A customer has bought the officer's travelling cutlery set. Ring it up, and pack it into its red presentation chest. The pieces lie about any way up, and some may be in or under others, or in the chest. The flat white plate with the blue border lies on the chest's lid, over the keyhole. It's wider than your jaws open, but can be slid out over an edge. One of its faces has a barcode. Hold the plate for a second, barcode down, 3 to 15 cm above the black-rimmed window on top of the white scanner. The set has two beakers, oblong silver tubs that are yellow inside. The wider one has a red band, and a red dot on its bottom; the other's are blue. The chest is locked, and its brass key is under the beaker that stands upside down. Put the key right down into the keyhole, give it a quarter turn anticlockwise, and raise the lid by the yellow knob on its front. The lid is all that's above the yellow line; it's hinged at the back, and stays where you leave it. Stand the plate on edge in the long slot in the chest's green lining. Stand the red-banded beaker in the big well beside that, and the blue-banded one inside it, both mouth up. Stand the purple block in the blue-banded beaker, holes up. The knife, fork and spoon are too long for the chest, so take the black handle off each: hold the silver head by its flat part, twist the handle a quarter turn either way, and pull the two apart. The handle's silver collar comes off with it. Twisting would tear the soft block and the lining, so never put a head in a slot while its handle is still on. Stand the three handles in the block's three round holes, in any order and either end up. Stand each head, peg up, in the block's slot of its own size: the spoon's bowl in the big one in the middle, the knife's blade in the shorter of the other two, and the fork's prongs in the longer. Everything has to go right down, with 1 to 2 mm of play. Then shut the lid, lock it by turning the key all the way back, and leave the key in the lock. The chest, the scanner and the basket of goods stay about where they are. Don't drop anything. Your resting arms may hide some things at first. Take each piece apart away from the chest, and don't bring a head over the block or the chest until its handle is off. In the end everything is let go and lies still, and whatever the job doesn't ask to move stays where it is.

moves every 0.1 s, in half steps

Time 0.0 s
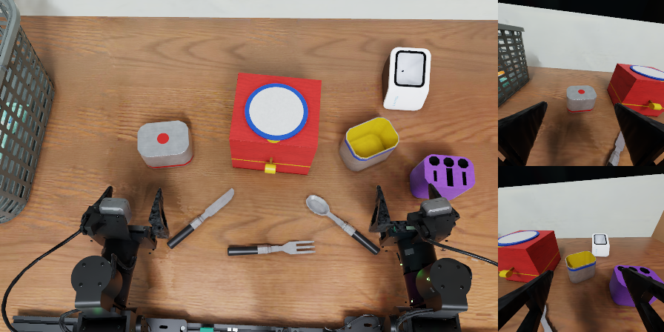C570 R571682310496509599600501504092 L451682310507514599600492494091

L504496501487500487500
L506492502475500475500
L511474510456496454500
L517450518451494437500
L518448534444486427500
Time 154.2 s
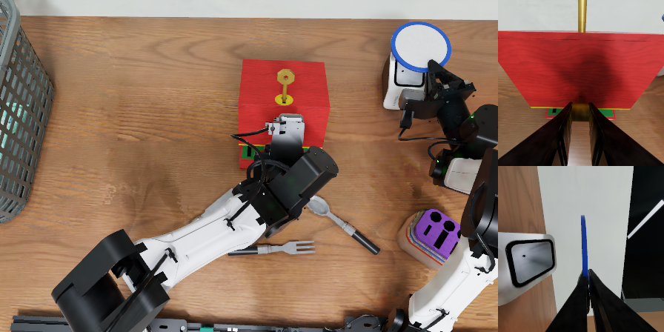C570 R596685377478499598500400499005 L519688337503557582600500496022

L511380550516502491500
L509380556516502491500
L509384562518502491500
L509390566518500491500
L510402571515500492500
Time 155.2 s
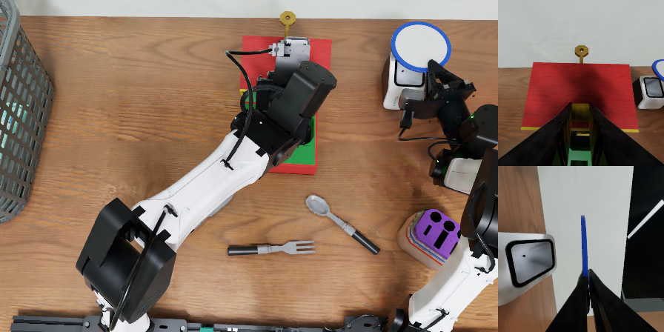C570 R596685377478499598500400499005 L520669364505551586600500494022

L509462581513500492500
L507472580511500491500
L508476577511500491500
L507480574511500493500
L506484570509500492500
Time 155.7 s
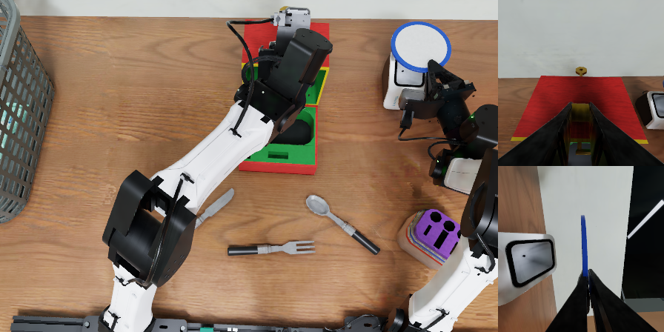C570 R596685377478499598500400499005 L521669380505547588600500494022

L505486567506500494500
L505488561506500494500
L502488556508500494500
L502482537508500494500
L501482534508500494500
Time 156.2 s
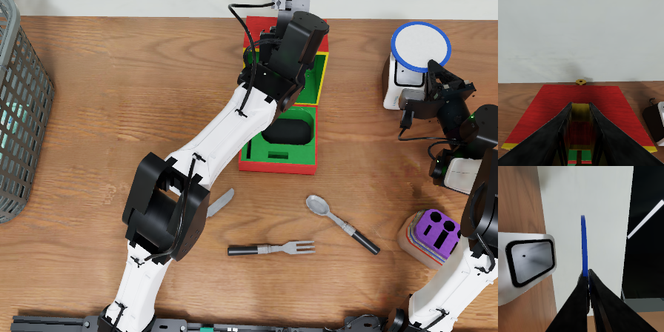C570 R596685377478499598500400499005 L522672390505547588600500494022

L501482534507500492500
L502480532507500492500
L500484519506500494500
L499486510504500495500
L498490506
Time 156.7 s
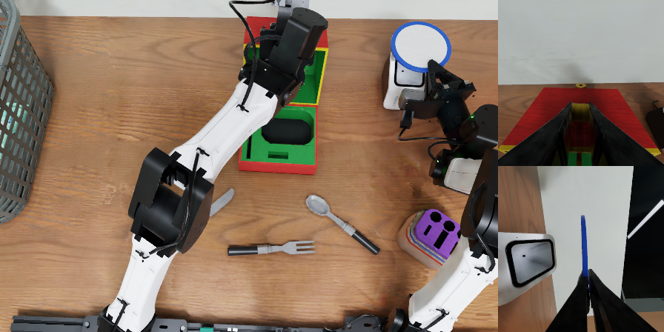C570 R596685377478499598500400499005 L522674393505546589600500494022

L497496503501500496500
L497502503
L496506501499498497500
L496508501
L496508501
L496506501
L496506501
L496506501
L496506501
L496506501
L496506501
L496506501
L497506501
L496508501
L497506501
L496506501
L496506501
L496506501
L496506501
L496506501
L496506499
L496506499
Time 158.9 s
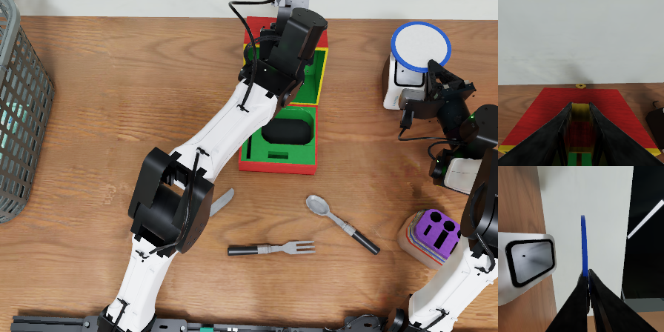C570 R596685377478499598500400499005 L522674393505546589600500494022

L498506499
L496506499
L496506499
L496506499
L498506499
L496506499
L496506499
L498506499498500499524
L498506499498500499524
L501502498499500502513
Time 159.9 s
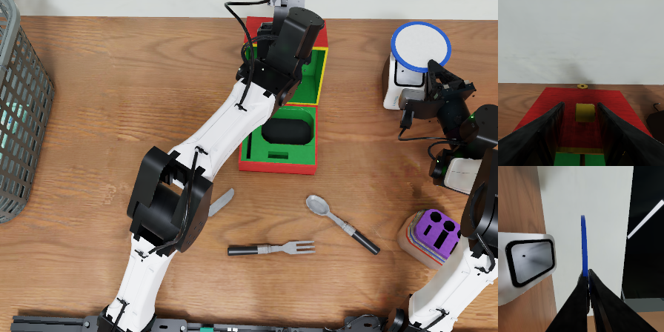C570 R596685377478499598500400499005 L521674394504546589600498496044

L506502496
L508502494
L509502492499504504500
R485492482494502511496 L509484473501504504500
R468482462490502524496 L509464454501504504500
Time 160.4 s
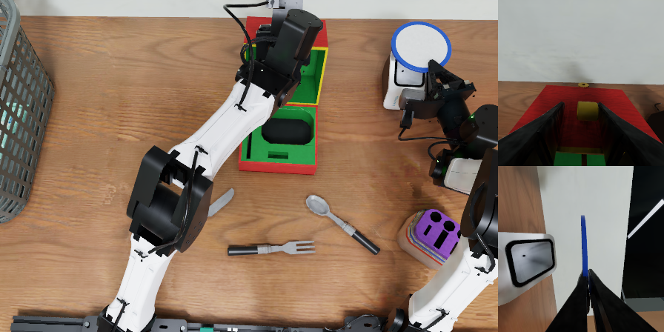C570 R596685376479500598502400500005 L520676393504547588600497497045

R438468433481506544496 L482434439500512506500
R412452416478506558496 L454410430497520508500
R386456413478512571496 L419414439497536508500
R383470414478518579496 L387422460500550506500
R382498425471526585496 L387472452501566504500
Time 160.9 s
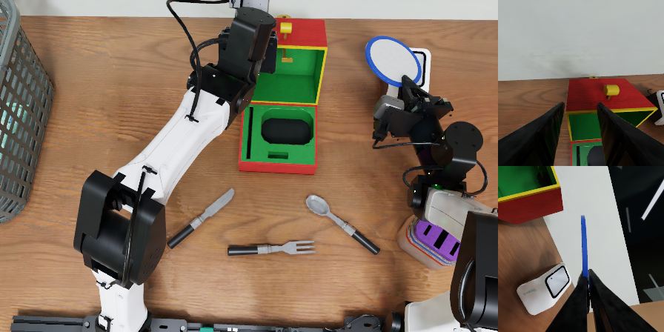C570 R573676361480506598536408513005 L501667384514551585599496486045

R388512433470532589496 L416518430501578504500
R392512439472538590496 L451556406500592506500
R400514439472542590496 L469564399501600503500
R405512439470546589496 L487568392511602497500
R408510440472548590496 L497566389525598489500
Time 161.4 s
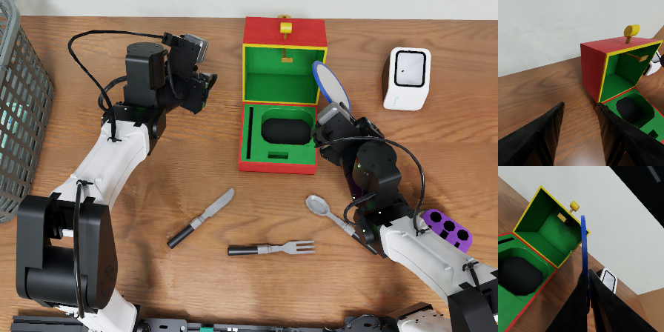C570 R543680347487523596577441524005 L480685370549553569584492447045

R404496453479550588496 L522574383533594484500
R398476470489550589496 L536580379536588480500
R393484481498550582496 L542588387534578482500
R391512487499546571496 L536604392525570483500
R399530492502542558496 L530586411520558485500
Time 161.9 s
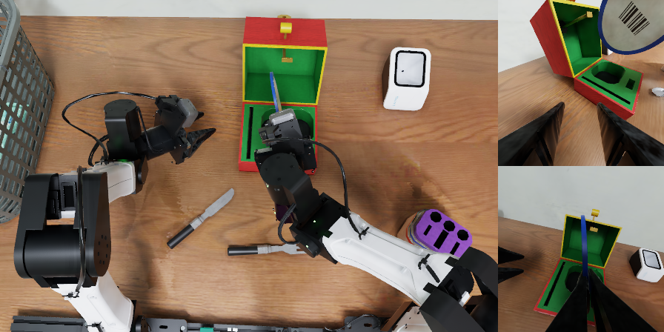C570 R514680341495528596598484510005 L481704351580534550555496416045

R408530499504538550496 L526560429519548487500
R437532500506532538496 L522526453518536491500
R458536499505526529496 L519506468515524494500
R486542497503520518496 L515496482513518498500
R494544498504514512496 L513498487509514499500
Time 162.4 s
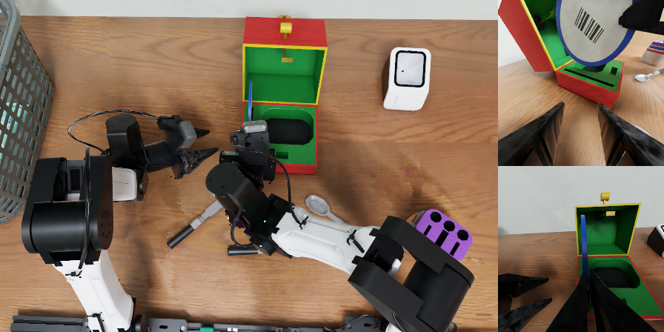C570 R502688342504527596600503496005 L483709345587527541543498410045

R499528497504508508496 L510500489508510501500
R500520494 L509502491506510500500
R501516490 L509502492506508502500
R501514492 L509502492506508502500
R501514492 L509502492508508503500
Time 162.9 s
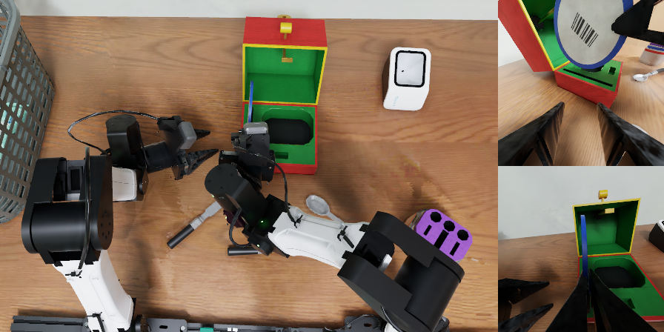C570 R502689343505525597600506494005 L483709345588526540542497409045

R501514492 L509500492508508501500
R501514492 L509500492508508501500
R501514492 L509502492506508500500
R501514492 L509502492506508502500
R503512492 L509502492506508502500
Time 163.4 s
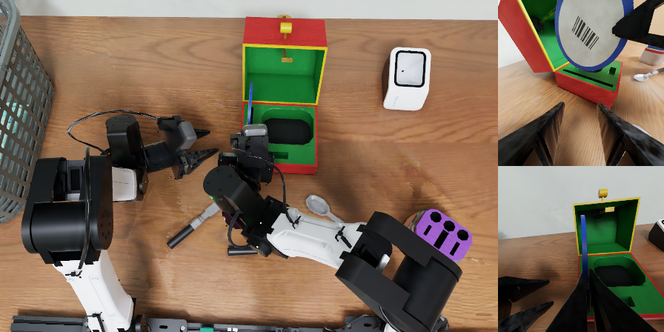C570 R502689342505525597600506493005 L483709345588526540542498409045

R504510495 L509502492506508502500
R503508497 L509502492506508500500
R503510497 L509500492506508500500
R503508497 L509502492506508500500
R503508497 L509502492506508502500
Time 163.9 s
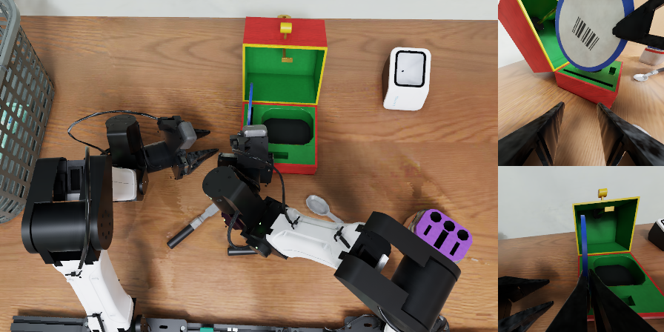C570 R502690342506525597600506493005 L483709345588526540542498409045

R503508497 L509502492506508502500
R503508497 L509502492506508502500
R503508497 L508500494506508500500
R503508497 L508500494506508500500
R503508497 L508500494506508500500
R503508497 L510500495506508500500
R503506497 L510500495506508500500
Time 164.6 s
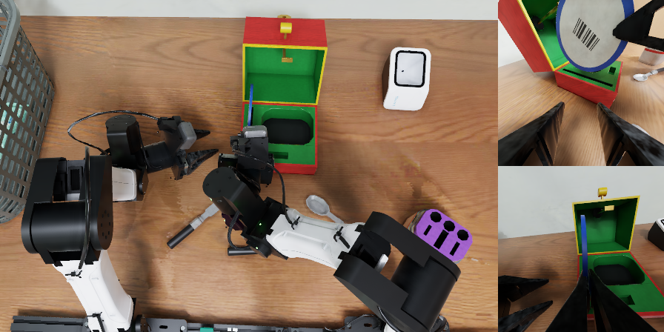C570 R502690342506525597600506493005 L483709345588526540542498409045

L509500492506508502500
L509502492506508502500
L510500495506508500500
L510500495508508501500
L510500495508508501500
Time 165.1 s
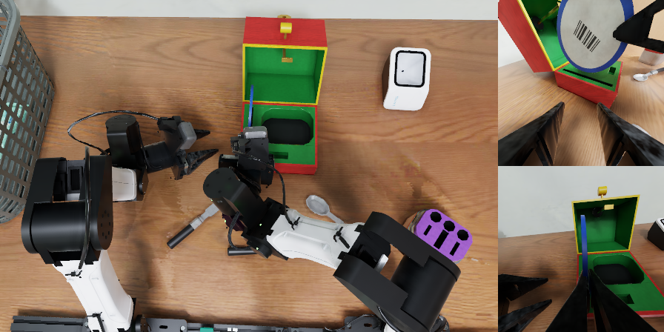C570 R502691342506526596600505493005 L483709345588526540542498409045

L509502492506508502500
L509502492506508502500
R500500500 L509502492506508502500
R503502499497502501496 L510500495506508500500
R502506501 L510500495506508500500
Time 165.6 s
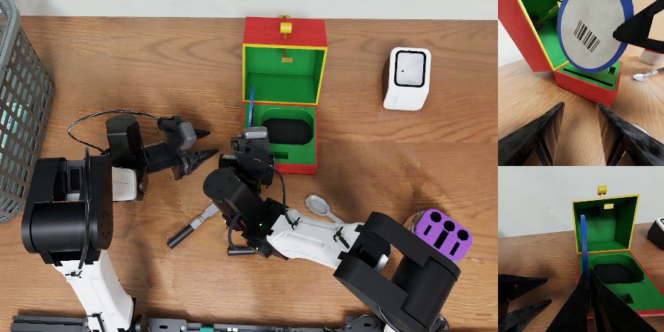C570 R502691341506526596600505493005 L483709345588526540542498409045

R499508502 L510500495506508500500
R497510501 L511500493506508500500
R497512501 L510500495506508500500
R497512503499500497496 L509502492506508502500
R499510504 L509502492506508502500
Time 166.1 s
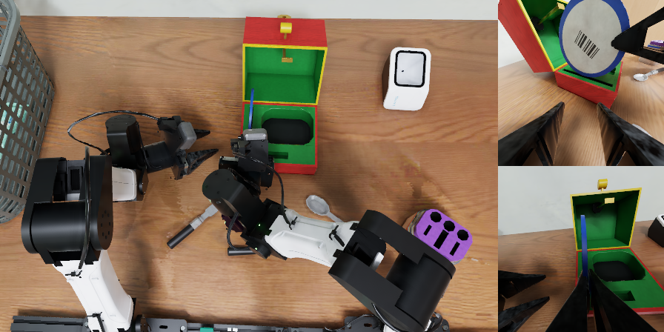C570 R502694341506527596600505492005 L483709345588526540542498409045

R499510504 L509502492506508502500
R497510503 L510500495506508500500
R499512504 L510500495506508500500
R499514502 L510500495506508500500
R500518500497498495496 L508500494506508500500
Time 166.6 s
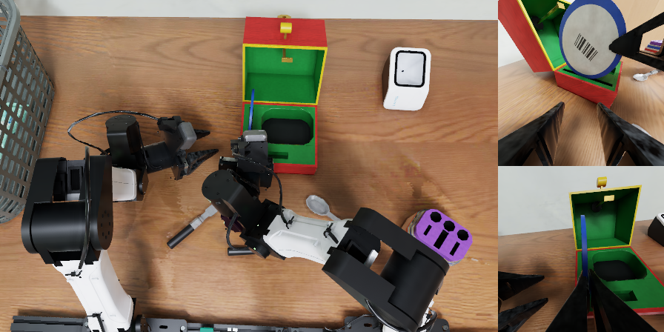C570 R502695342507527596599505491005 L483709345588526540542498409045

R501522496496498494496 L508500494506508500500
R501522496496498494496 L511500493506508500500
R504522495497498495496 L510500495506508502500
R506524494497498495496 L511502493506508502500
R508524494496498492496 L510500495506508502500
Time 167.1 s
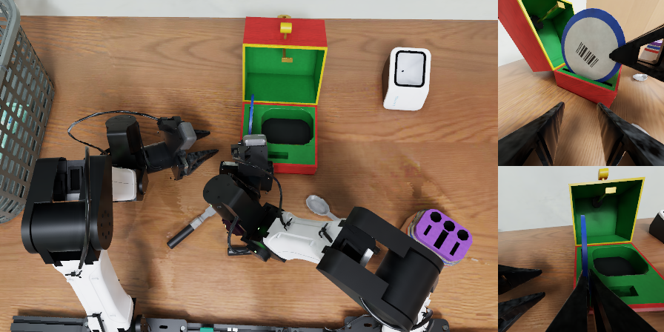C570 R502698340506528596600504492005 L483709345588527540542498409045

R510522495497500491496 L510500495508508501500
R509524497499500491496 L510500495508508501500
R509526499501502492496 L510500495506508500500
R509522499499502491496 L511502493506508502500
R509520499499502491496 L511502493506508502500
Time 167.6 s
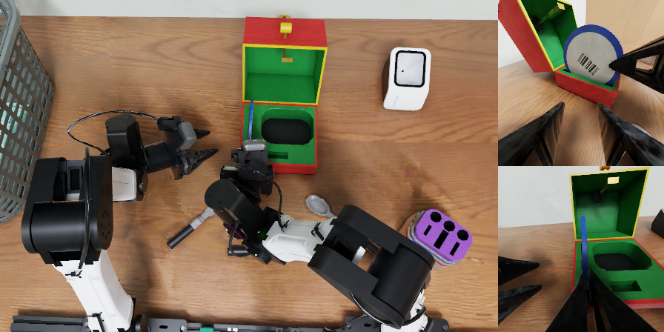C570 R502702340506528596600503493005 L483709345588526540542498409045

R509518499501502492496 L511502493506508502500
R511518499503502492496 L510500495506508500500
R511520499501502492496 L510500495506508500500
R510522501499502491496 L511502493506508502500
R510518501499502491496 L511502493506508502500
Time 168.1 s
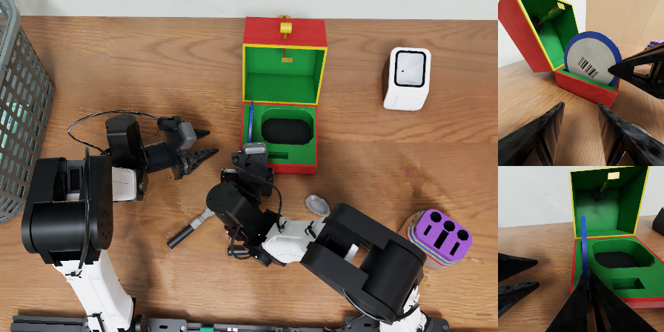C570 R502704339505526596600504493005 L483709345588526540542498409045

R510522501499502491496 L510500495506508502500
R511526499499502491496 L510500495506508500500
R511524499499502491496 L510500495506508500500
R511528499497502491496 L510500495508508501500
R513532500495502490496 L510500495506508502500
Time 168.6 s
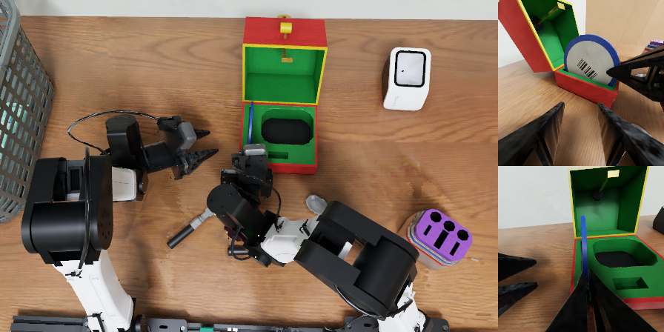C570 R502705340506525597600504493005 L483709345588526540542498409045

R513532500495502490496 L511502493506508502500
R508526501496502492496 L510500495506508500500
R506520502496502494496 L510500495508508501500
R501514504497502495496 L510500495508508501500
R497510508499500497496 L511502493506508502500
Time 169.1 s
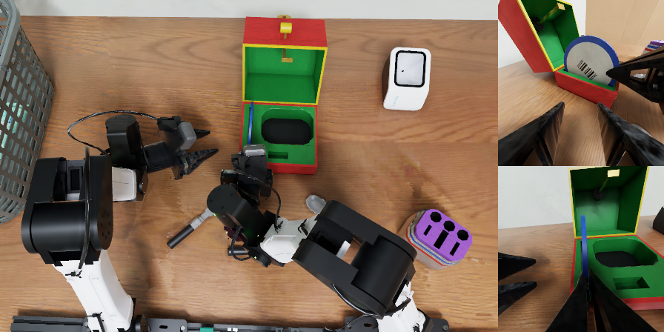C570 R502706340506524597600504493005 L483709345588526540542499409045

R497510508 L509502492506508502500
R497510508 L509502492506508502500
R497508508 L510500495506508500500
R497510508 L510500495506508500500
R497508508 L510500495506508500500
R497508508 L511502493506508502500
R497508508 L511500493506508502500
R497508508 L510500495506508500500
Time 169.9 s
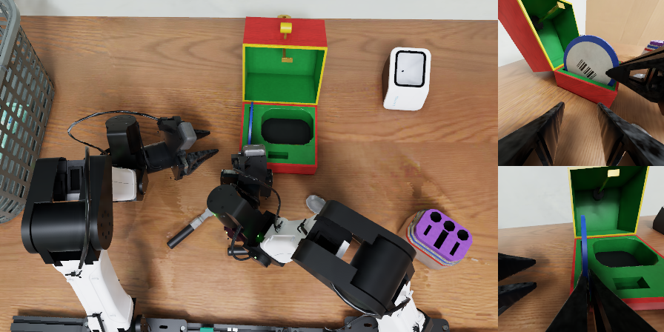C570 R502706340506524597600504493005 L483709345588526540542498409045

R497508508 L510500495506508500500
R496506505 L510500495506508500500
R496506505 L511500493506508502500
R495506503 L511500493506508502500
R495506503 L510500495506508500500
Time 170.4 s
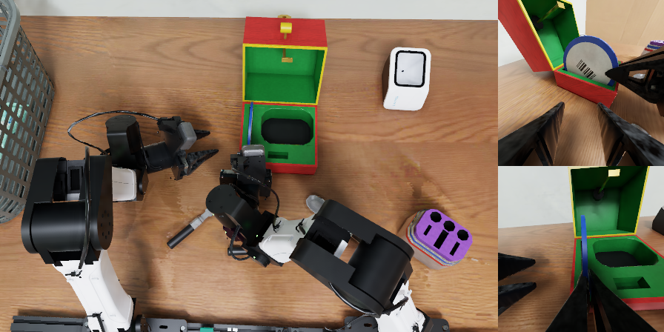C570 R502706340507524597600503492005 L483709345588526540542498409045

R495506503 L510500495506508500500
R495506503 L510500495506508500500
R495506503 L510500495506508500500
R495506503 L510500495506508500500
R495506503 L510500495506508502500
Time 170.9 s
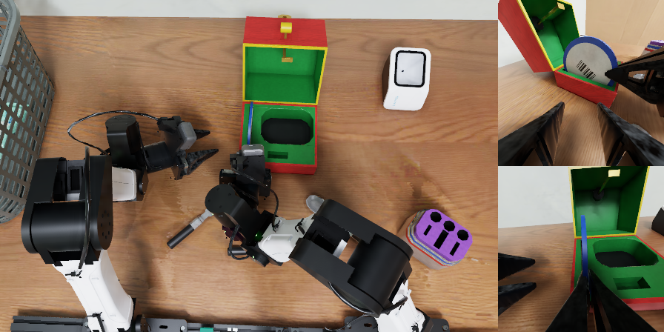C570 R502706340507524597600503492005 L483709345588526540542498409045

R500500500500500500496 L511502493506508502500
L510500495506508500500
L510500495508508501500
L510500495506508500500
L511502493506508502500
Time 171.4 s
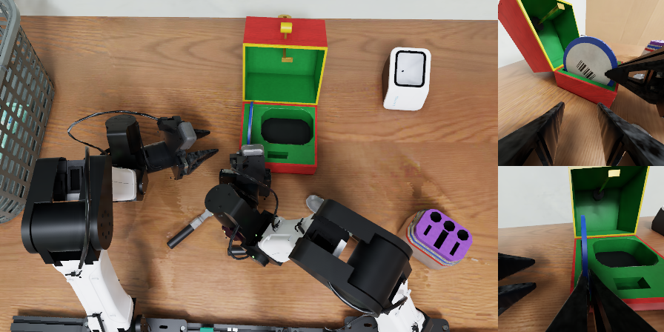C570 R502706340507524597600503492005 L483709345588526540542498409045

L509502492506508502500
R500500500500500500518 L509502492506508502500
R500500500500500500518 L510500495506508500500
R500498500500500500512 L510500495506508500500
R499488502 L510500495506508500500
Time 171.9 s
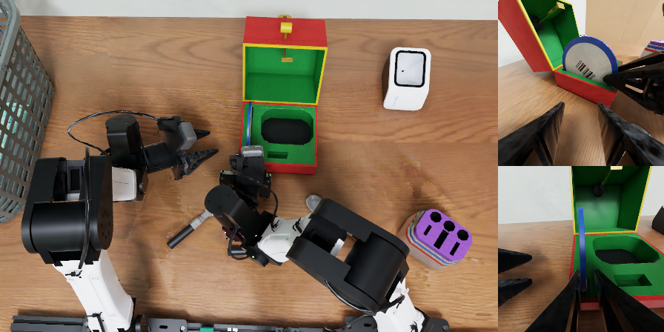C570 R502708340507525597600501492021 L483709345588526540542498409045

R497484501 L510500495506508500500
R497484501 L510500495506508500500
R497468478 L510500495506508502500
R496452454503500505500 L511502493506508502500
R499404441506502508540 L510500495506508500500
R503360434508504509540 L510500495506508500500
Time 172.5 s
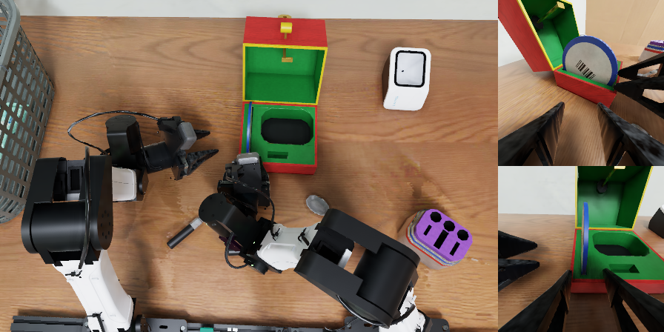C570 R501706333507530595600493495052 L483709345588526540542498409045

R536340480504506499540 L510500495506508500500
R565344526499508489530 L510500495506508500500
R595396563484504472518 L510500495506508500500
R611440579474496458500 L511502493506508502500
R620476570463488452500 L511502493506508502500
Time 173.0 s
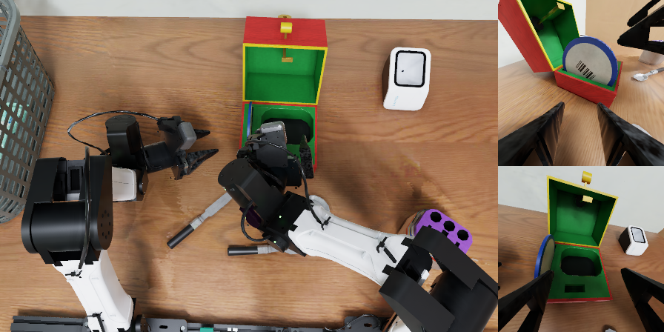C570 R520692340520542589595470492090 L483709345588526540542498409045

R620490557455480451500 L511502493506508502500
R619486540451474458500 L510500495506508500500
R618478531453472465500 L510500495506508500500
R618476512452468473500 L510500495506508500500
R618478500450464479500 L511502493506508502500
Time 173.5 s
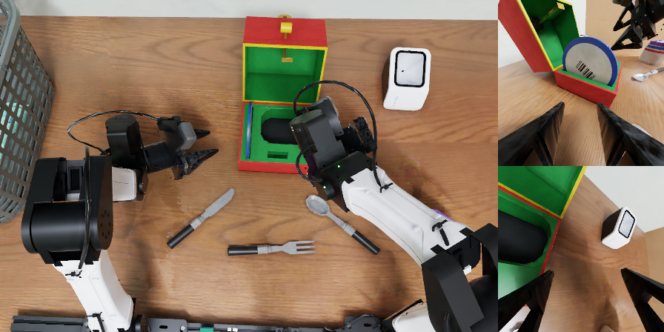C570 R553700343532570564581445519090 L483709345588526540542498409045

R617476478449460489500 L511502493506508502500
R612472468453458497500 L511500493506508500500
R600466447455454508500 L510500495506508500500
R591462436459452516500 L510500495506508502500
R573454419467448529500 L509502492504508501500
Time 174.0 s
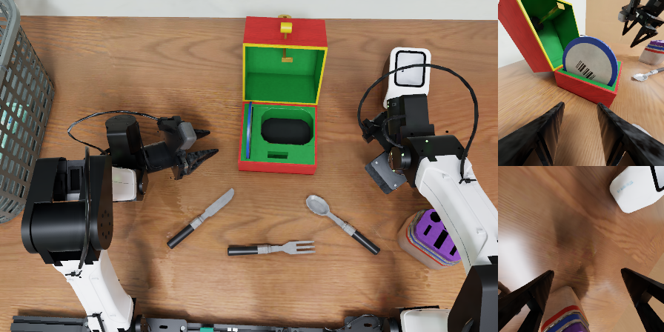C570 R582702327523593529577464553090 L483709345588526540542498409045

R561448411475448538500 L511500493506508500500
R537434403489448551500 L510498495508508501500
R520422401504448558500 L510500495506508500500
R503428410524452561500 L511502493506508502500
R493438420542456558500 L511502493506508502500
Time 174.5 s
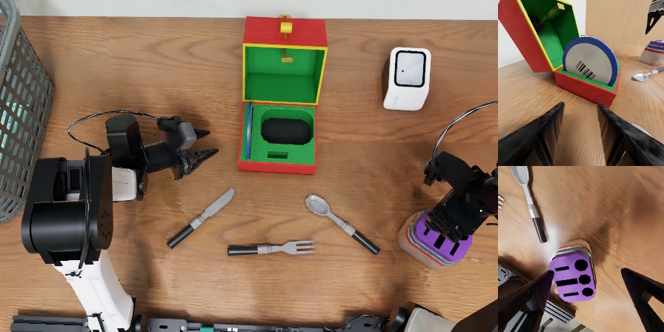C570 R593694299483598511574505567090 L483709345588526540542499409045

R493494445545464541500 L511502493506508502500
R496550461540468524500 L510500495506508500500
R492572472528474511500 L510500495506508500500
R496564480520480504500 L511500493506508500500
R494534492515486501500 L511502493506508502500
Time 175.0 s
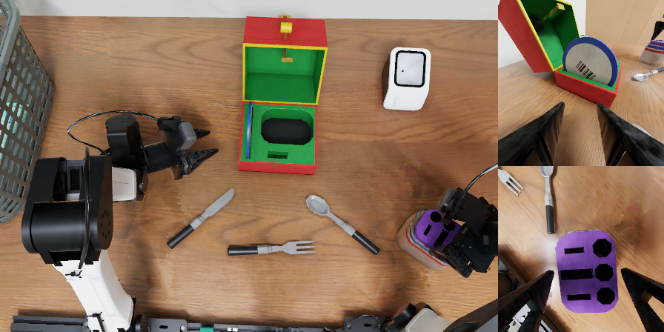C570 R595703290467592522566506575090 L483709345588526540542499409045

R492514497512490502500 L509502492504508501500
R493502502511492499500 L511502493504508501500
R492500504511494499500 L510500495506508500500
R492502504508496501500 L510498495508508501500
R493502502508498501500 L510500495508508501500
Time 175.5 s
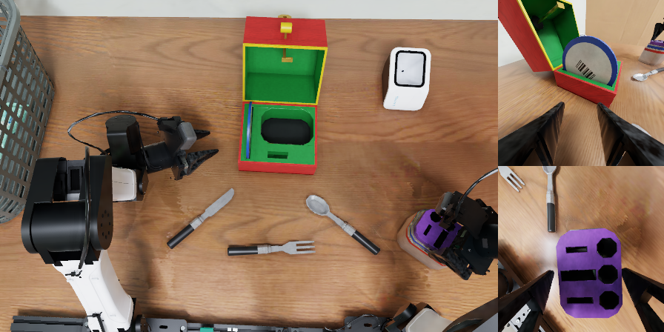C570 R595704290466591522564505577090 L483709345588526540542498409045

R493502502508498501500 L510500495506508500500
R493500502509498499500 L511500493506508502500
R493500502507498498500 L509502492506508502500
R495500503507498498500 L510500495506508500500
R495500503507498498500 L510500495506508500500
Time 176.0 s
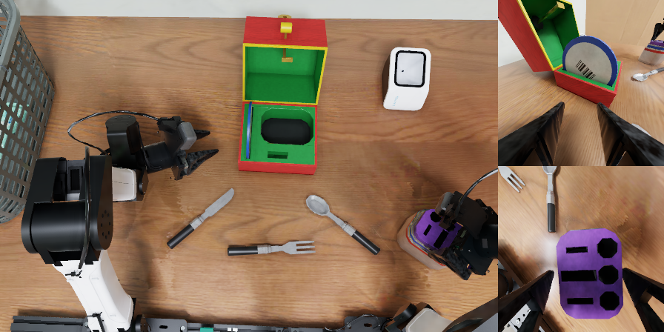C570 R595704290466591523564505577090 L483709345588526540542498409045

R495500503507496498500 L510500495506508500500
R495500503507496498500 L510500495506508502500
R495500503507498498500 L511500493506508502500
R495500503507498498500 L510500495506508500500
R495500503507498498500 L510498495508508501500
